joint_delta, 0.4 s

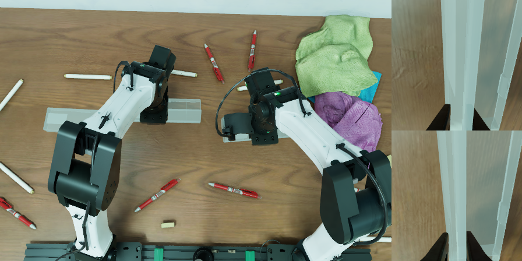R joints 20 105 69 -49 3 -75, 326 -139 70, 10 -1 -99, 99 8 10, 13. L joints -19 115 83 -53 -1 -107, 376 134 69, 10 0 -100, 100 -1 10, 13. Camera 37 40 930, 32 -2 -95, 1 -100 2

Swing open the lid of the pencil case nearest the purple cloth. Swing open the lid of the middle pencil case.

R501469493493495502499 L489466492494499494498
